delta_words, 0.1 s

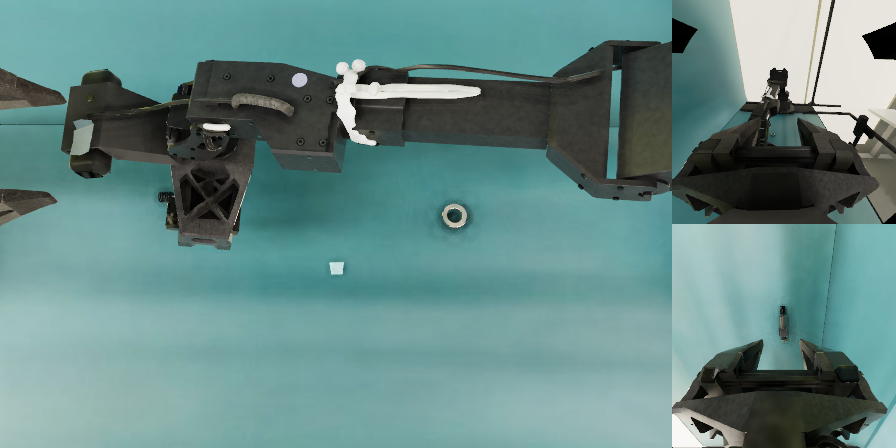R -116 752 259, -16 99 1, 5 -1 100, 63. L -185 481 195, 100 -7 2, 2 -1 -100, 63. Camera 799, 1 96 29, 100 -1 0

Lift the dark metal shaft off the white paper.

R up 2 near 2 tipaway 0
